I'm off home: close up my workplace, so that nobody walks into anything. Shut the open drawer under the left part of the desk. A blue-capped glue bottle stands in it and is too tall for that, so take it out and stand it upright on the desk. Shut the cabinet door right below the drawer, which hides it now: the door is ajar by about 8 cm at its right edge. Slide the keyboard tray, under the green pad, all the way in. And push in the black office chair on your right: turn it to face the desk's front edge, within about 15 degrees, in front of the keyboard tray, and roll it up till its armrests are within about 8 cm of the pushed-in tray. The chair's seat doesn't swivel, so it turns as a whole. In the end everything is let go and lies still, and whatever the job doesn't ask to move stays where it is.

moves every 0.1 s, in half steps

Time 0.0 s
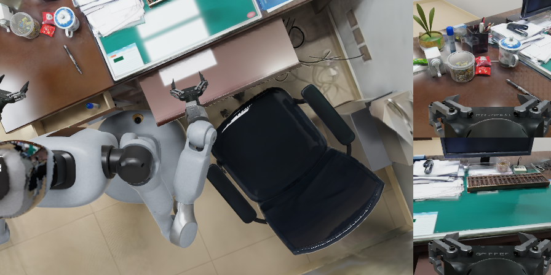C593 R471855296478558578596500527102e467816151 L302858295521560577597499475102e303806146

L521512481500500500460
L541524463500500500460
L553530454499500498469e520434462
L534518472500500500488e487440477
L537520469
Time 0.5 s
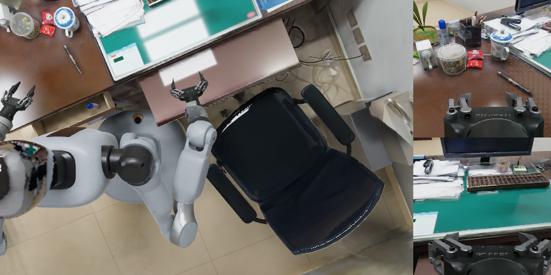C593 R471855296478558578596500527102e467816151 L310864287520560577597499475062e306796140

L546522463
L553530454e507440480
L534518472e479448491
L535520469
L544524464
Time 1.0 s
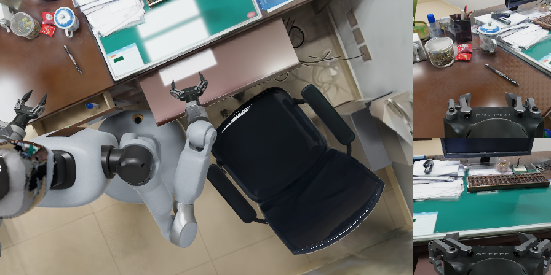C593 R471855296478558578596500527102e467816151 L320869278520560577597500475061e307785137

L552532452e491452493
L531522469e465458503
L533528468
L540534463497502499500
L548542452497502499500e485482501
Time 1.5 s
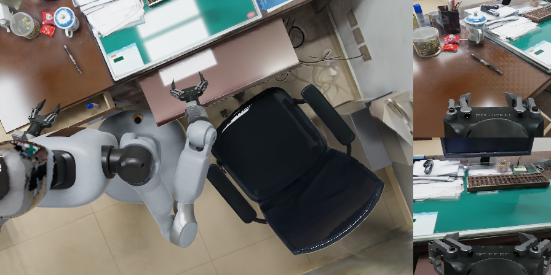C593 R471855296478558578596500527102e467816151 L330876270521560577597499474061e306779136

L527526470e469484508
L531534469496508500500
L535542467494512502500
L538548464494512502500
L525532475496508501500
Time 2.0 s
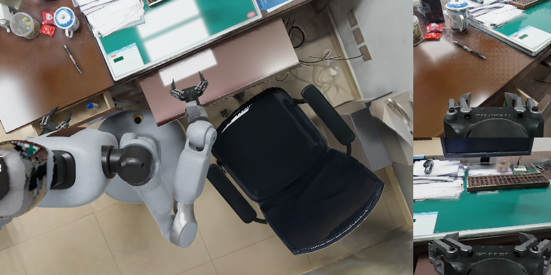C593 R471855296478558578596500527102e467816151 L338885262526563574594500467061e301778137

L520530479496506501500e476508511
L519528482498506501500e475512512
L519526482498506501500
L514522486
L513518489498504501500
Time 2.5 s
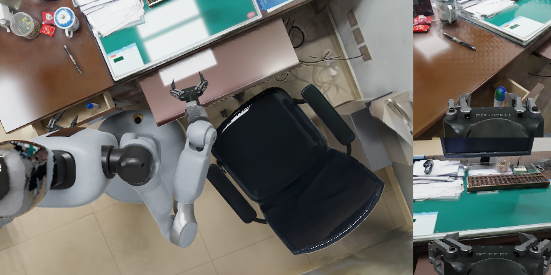C593 R471855296478558578596500527102e467816151 L343891258528564571593500463061e298781139

L510516492e490508506
L508512493498504501500
L508510493
L506510493
L506510493500502500500
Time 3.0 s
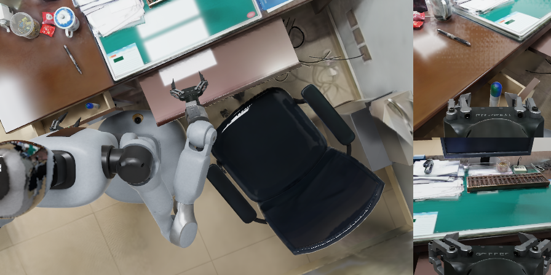C593 R471855296478558578596500527102e467816151 L345894256530565570592500461061e297782140

L506510493501502502500
L505506496
hold
hold
hold
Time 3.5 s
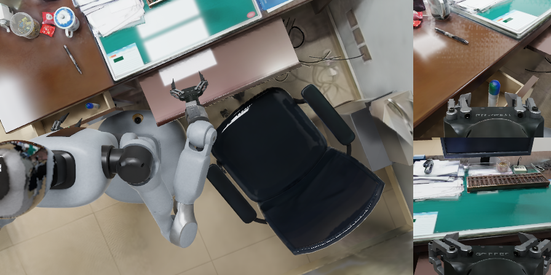C593 R471855296478558578596500527102e467816151 L345895255530565570592500460061e298784140

L514524514500498500489
L531548525500494500489
L527542520500494500493
L525540514497494499500
L522540519498494501500e505552518
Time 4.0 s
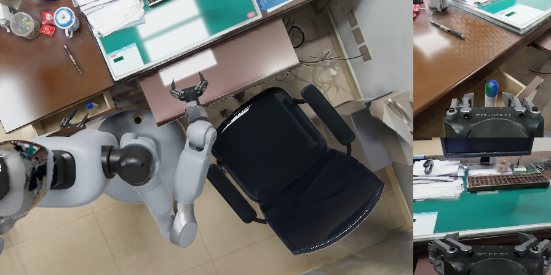C593 R471855296478558578596500527102e467816151 L350903260527565571593500464052e303794140

L522536519500494500500e495548521
L517528511
L512522510
L508516514
L506512515e485522516
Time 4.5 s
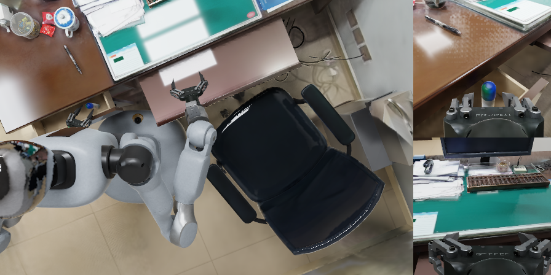C593 R471855296478558578596500527102e467816151 L354909265525565572594500467052e303804144

L506512510e479518519
L505510509
L505508507
L503508507
L505508507
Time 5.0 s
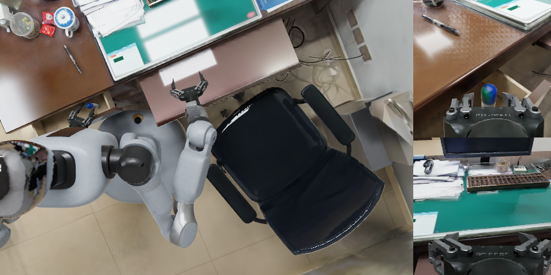C593 R471855296478558578596500527102e467816151 L355911268525565572594501467052e301807147

L505508507e488512513
L503506503e485508510
hold
hold
hold
hold
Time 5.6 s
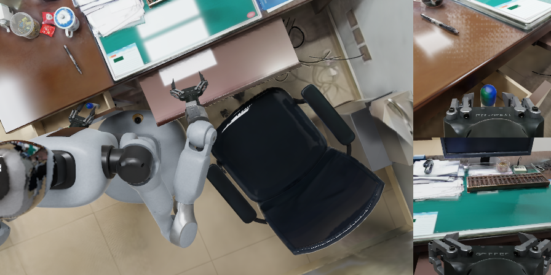C593 R471855296478558578596500527102e467816151 L356912268525565572594500467052e300809149

L499500498500500500460
L499500498500500500460
L500500500500500500460
L500500500500500500473
L500500500500500500473
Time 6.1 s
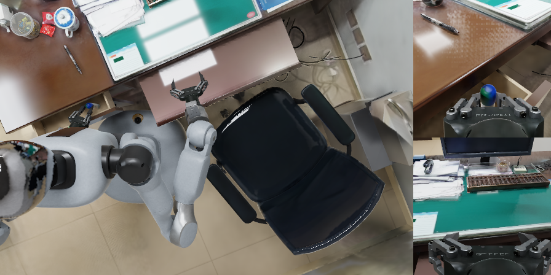C593 R471855296478558578596500527102e467816151 L356912268525565572594500467027e298807149

L500500500500500500473
L491464488500508500490
L483428477500516500490
L476404483500518500490
L480396488502518499490
L479388491504518499490
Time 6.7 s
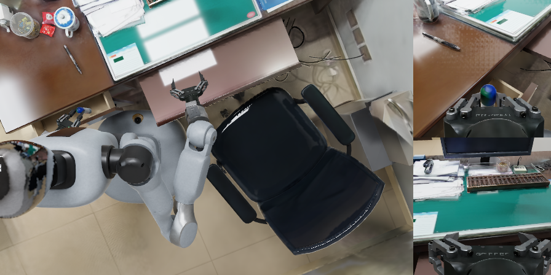C593 R471855296478558578596500527102e467816151 L351894262535566567589500454027e286789148

L477386490502520499490
L476382492502520499490
L476380492504518499490e482366505
L455402506503516501490e512390491
L430426525503512501490
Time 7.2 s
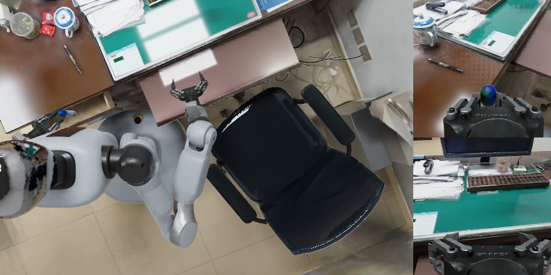C593 R471855296478558578596500527102e467816151 L342868260546565561581498441027e278761150

L424460536503506503490
L430490535e527526477
L431502533e532554471
L451500528
L452502525
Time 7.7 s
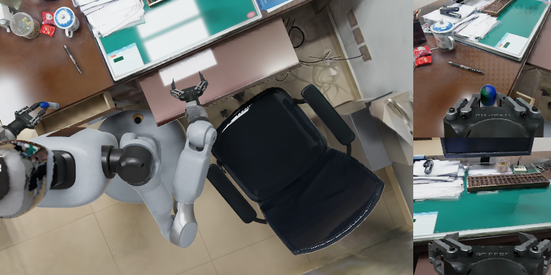C593 R471855296478558578596500527102e467816151 L327865268546565560580500440027e281764147

L445502530e510552492
L430502535e512564491
L451500528
L460508519
L466510517e494534507
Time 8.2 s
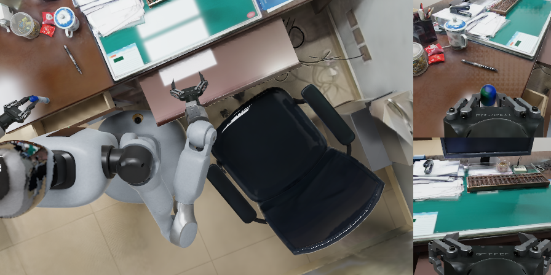C593 R471855296478558578596500527102e467816151 L315866274546565560580500439027e281773148

L462510519e498536505
L468508517
L476508511
L488510507
L497512503
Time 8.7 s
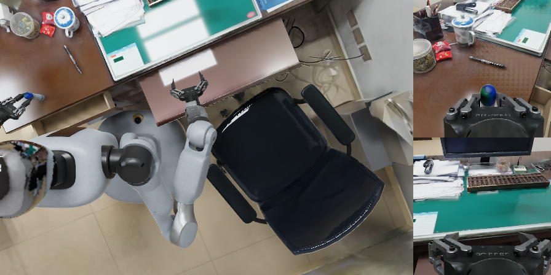C593 R471855296478558578596500527102e467816151 L309869277546565560580500440027e279778149

L501514502
L499512503
L498512501
L498510501
L499510503
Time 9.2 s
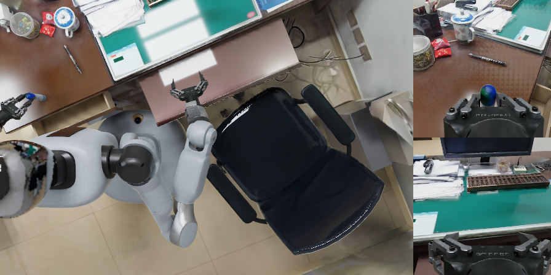C593 R471855296478558578596500527102e467816151 L309872277546565560580500440027e279779150

L499506503
hold
hold
hold
hold
R500500500500500500460 L500502500500500500529
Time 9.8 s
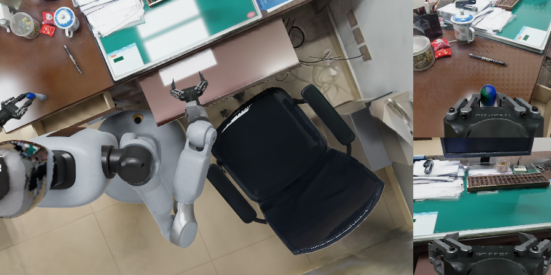C593 R471855296478558578596500527102e467816151 L309872277546565561580500440027e278780150

R500500500500500500460 L500502500500500500529
R500500500500500500464 L500500500500500500525
R500500500500500500483 L500498500500500500509
R500500500500500500493
hold
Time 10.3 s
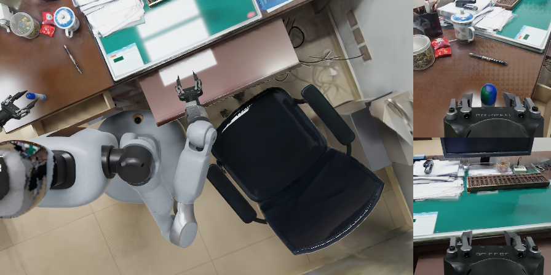C593 R471855296478558578596500527056e467816151 L309873277546565560580500440055e279779150

hold
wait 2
R515512490497498499500 L484498476
R531526480 L466496451
R540532476495500498500 L455500444
R539534474493500498500e532464490 L476512443500492500500
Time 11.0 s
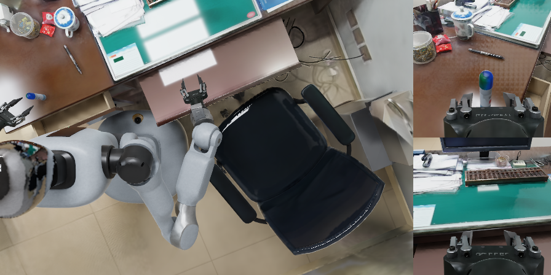C593 R476860293477560577596500529056e468813149 L304872268545565561580500440056e285775145

R540532476495498498500e539460491 L497524437500484500500e584496451
R539536474492498497500 L510528436499484498500e593504452
R538532475493498498500 L524526450502484499500
R538530477495498498500 L532532454502482499500
R540532476495498498500 L541534450501480497500
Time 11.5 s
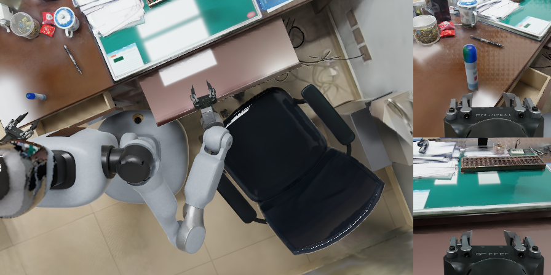C593 R485867288476564573595500531056e474807148 L308880253535565568588501453056e305773136

R524520484 L525522469501488497500
R526520484495500498500 L526522468501488497500e523478493
R531526480e522482500 L528530457502484499500e527470492
R540530476495498498500e524480501 L542540441499480498500
R525524482 L523526465499488498500
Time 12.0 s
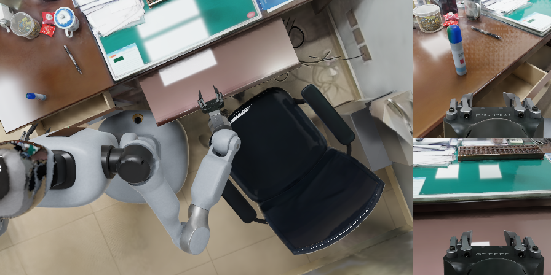C593 R492873283476566571595500532056e478804148 L315887244526563573594501466056e316769132

R527520486496500500500 L525524465499488498500e494478500
R531524480496498500500 L528530457500482500500e496474501
R538530477495498498500 L545542438499480496500
R526520484 L525526465499488498500
R526520484497500497500 L522534468499488498500e490504502
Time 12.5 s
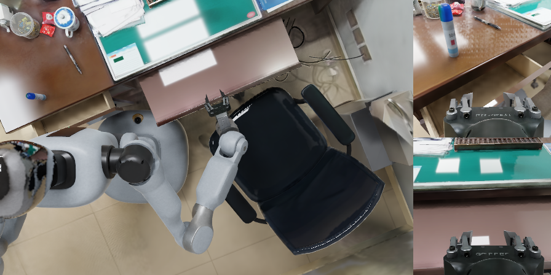C593 R498878279476569568594500534056e481803149 L321893235516563576598501479056e321766132

R531526480495498498500 L526542467502482499500e490514502
R538532477493498498500 L541554450499480496500
R527520486 L525534469499486498500
R526520484 L517542483500488500500e482530503
R531524480497498499500 L515558488503486501500e472552506
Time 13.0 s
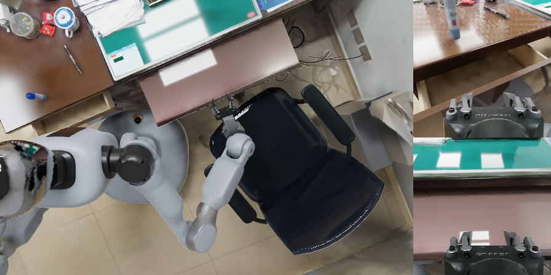C593 R505884275475571566594500535056e483802151 L326904228504562579600501494056e321772132

R538532475495498498500 L529572480501488497500
R523520487 L518548485499492498500
R522520485496498500500 L510548494498492501500e478544510
R529524480496498500500 L508560503500490500500e470562516
R536528477495498498500 L517568504501492497500
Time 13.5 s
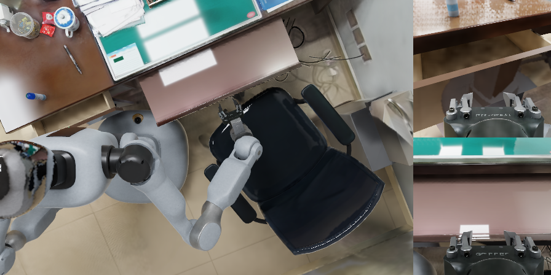C593 R512889270475574563593500537056e487801152 L329918227498561579600500503056e318786134

R524520484 L508548499500494500500
R520516490 L506540498500494500500e476540516
R517516489497500499500 L507538502500494500500e462542519
R517516489 L510536503499496498500
R512512493497498499500 L509530501499496498500
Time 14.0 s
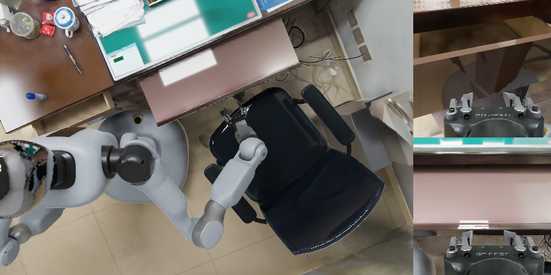C593 R517893267476575561593499538056e489801154 L330927228494561579600500508056e316796137

R510510492 L504524500e472530517
R509508495 L504518500500496500500e460528519
R509508495 L506516500
R507506495 L508514499
R507506495498500501500 L502512499500498500500e480518514
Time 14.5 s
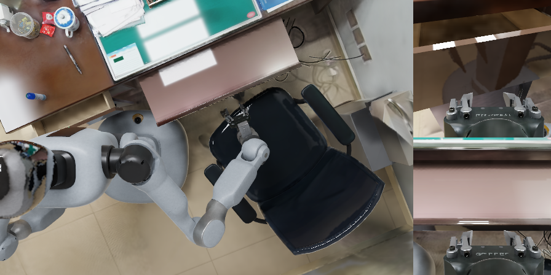C593 R519895266475576560592500538056e490801154 L331932228491561578599501511056e311801141

R505506496 L503512501e474520516
R506506498 L507512502502498499500
R504504499 L504508499
L503506497e488506507
Le483504506
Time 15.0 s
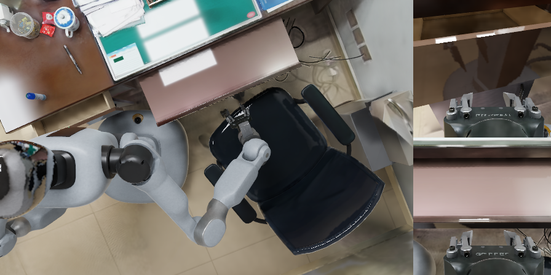C593 R520896265475576560592500538056e490802155 L331934228490561579599500512056e308804143

hold
hold
hold
hold
R498530505499500498460 L497500510500500500460
R496558512499500498460 L494500517500500500460
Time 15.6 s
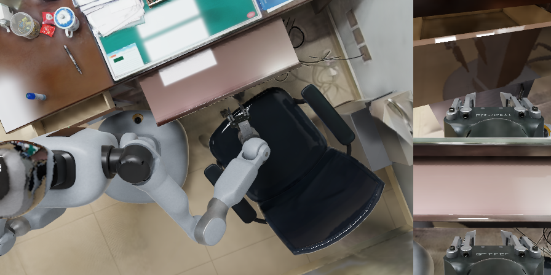C593 R520900266476576560592499538035e491803156 L331934229490561578599500512036e307805144

R492560512498500501460 L493498520500502500460
R492556518499500503474 L490498523500502500474e475506512
R491560527500500500487 L488498526500500500487e475508514
R493544520 L495496521
R487518527 L497498520
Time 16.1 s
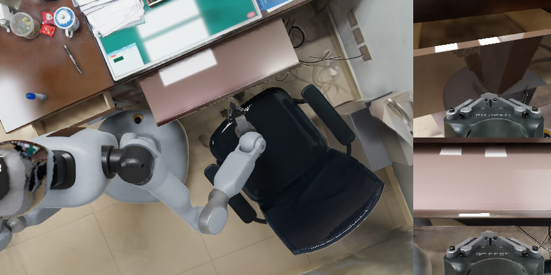C593 R517912271475577559592500538000e492811163 L329934234490561578599500512000e303806146

R487506539 L492500523
R477500558 L491498531
R470498567 L488496530
R473492558 L492496523
R472490560 L483494541
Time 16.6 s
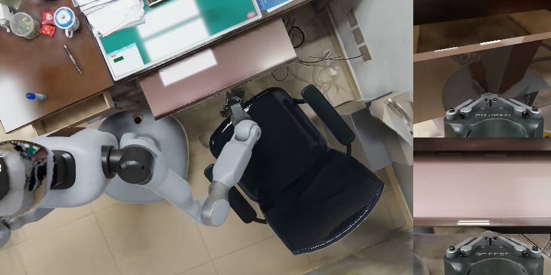C593 R513914283476577559592500538000e494815168 L327935238491563577599500512000e301807147

R473496564 L477494556
R470494563 L475492559
R468490568 L474492559
R469494570 L475494559
R471492565 L478492554
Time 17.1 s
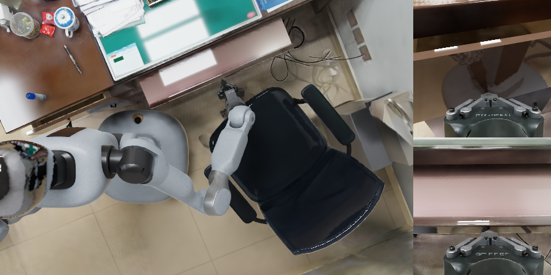C593 R507914298476577559593500538000e496821176 L322935250491562578599500512000e298810151

R469492565 L477492556
R469494570 L475494559
R471492565 L478492554
R473492564 L477490556
R475496563 L478492554
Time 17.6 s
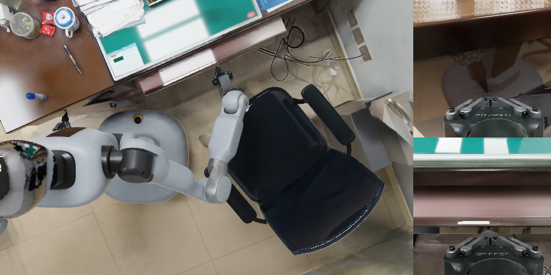C593 R500914312476577559592500538000e497827186 L317935261491562578599500512000e295814154

R476494561 L478492554
R484494536 L484492536
R487496528 L488492530
R487500528 L489494528
R486496531 L488494530
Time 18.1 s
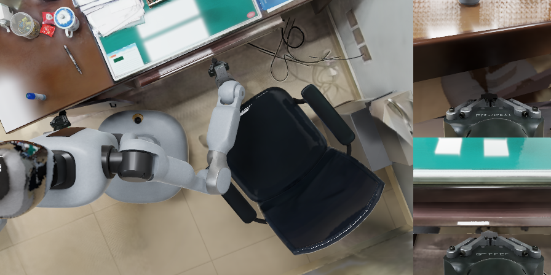C593 R497913321476577559592500539000e497830193 L315935268491562578599500512000e293816157

R488496526 L487492528e505508502
R491498521 L490492523e507506502
R492498518 L491492521
R493496515 L492492518
R493496515 L492492518
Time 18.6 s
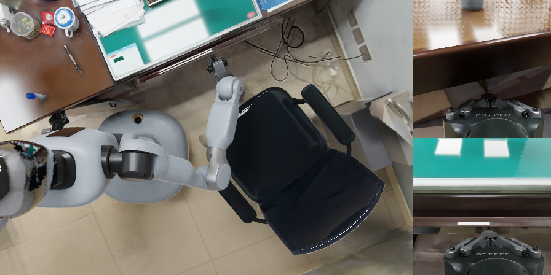C593 R495913325476577559592500539000e497831196 L313935270491562578599500512000e294817158

R493498515e509496512 L492494518
R493498515e509496512 L491494521
R494496511 L492492518
R494492511 L491492516
R494492511 L489490517
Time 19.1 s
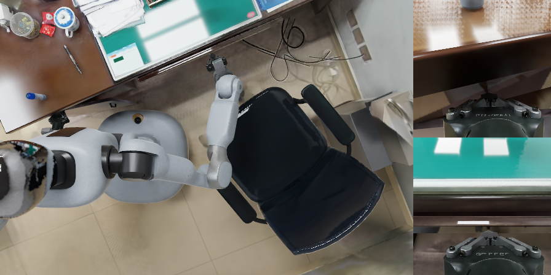C593 R495914326476578558592500538000e498830196 L313935271491563577599500512000e294818158

R494492511 L489490517
R494492511 L489490517
R494490511 L489490517
R494490511 L489490517
R494490511 L489490517
R494490511 L489490517
R497474486503498501540 L497492510
R500456461503498501540 L503492503
R506454444502500499540 L507494497
R503474463500500500540 L507496497
R502476461500500500540 L509500490
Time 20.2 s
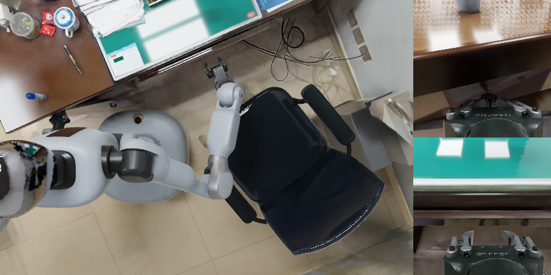C593 R495906317475577559592500539060e499825187 L314934271490561579599500512000e295818158

R505466447500500500540 L513502484
R507464435500500500534e506452438 L517504478
R504476460502500499520e507464461 L511504485
R505484457499498498509 L509504486
R503482441 L513502484
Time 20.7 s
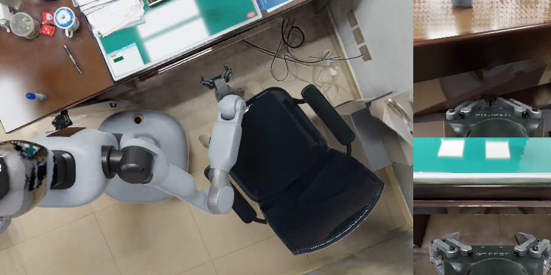C593 R497900305475577559592500539101e499817176 L317935268490561579599500512000e296817156

R507480429499498498500 L517504478
R502488454 L509504486
R502494456500496500500 L510506488
R503494441 L514506486
R507500422497496499500 L519508482
